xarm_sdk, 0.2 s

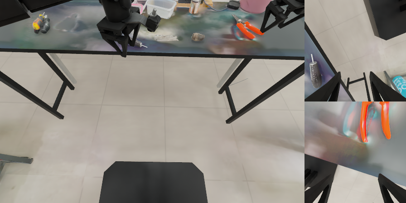R 675 -389 90, 8 3 -100, 36 -93 0, 77. L 553 98 88, -4 -9 -100, -92 39 0, 49. Base. Camera 219 24 363, 49 -1 -87, 1 -100 2
right.set_servo_cartesian([674.7, -388.9, 89.6, -179.9, -4.8, 21.2])
right.set_gripper_position(657)
left.set_servo_cartesian([552.7, 98.1, 88.0, -179.9, -5.5, -113.0])
left.set_gripper_position(417)
base.move(0.0, 0.0, 0.0)

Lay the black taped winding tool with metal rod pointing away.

right.set_servo_cartesian([674.7, -388.7, 89.8, -179.9, -4.8, 21.2])
right.set_gripper_position(664)
left.set_servo_cartesian([552.6, 98.0, 87.9, -180.0, -5.5, -112.9])
left.set_gripper_position(419)
base.move(10.3, 1.0, 0.0)
